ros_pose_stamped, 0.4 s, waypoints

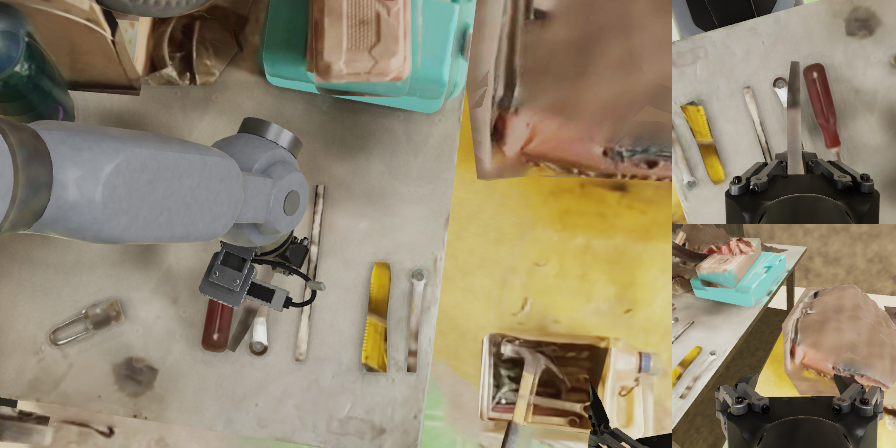R 303 -332 148, 79 20 -58, 25 -97 0, 90. L 399 69 80, 0 1 -100, 27 96 1, 17. Camera 175 -32 1165, 25 3 -97, 11 -99 0
right_pose: {position: {x: 0.3034, y: -0.3315, z: 0.1480}, orientation: {x: -0.880, y: -0.113, z: -0.457, w: 0.056}}
right_gripper: {position: 0.0898}
left_pose: {position: {x: 0.3990, y: 0.0691, z: 0.0802}, orientation: {x: -0.136, y: -0.991, z: -0.005, w: 0.002}}
left_gripper: {position: 0.0172}

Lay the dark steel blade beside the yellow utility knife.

left_pose: {position: {x: 0.4070, y: -0.0124, z: 0.0408}, orientation: {x: 0.005, y: -1.000, z: 0.000, w: -0.002}}
left_gripper: {position: 0.0000}
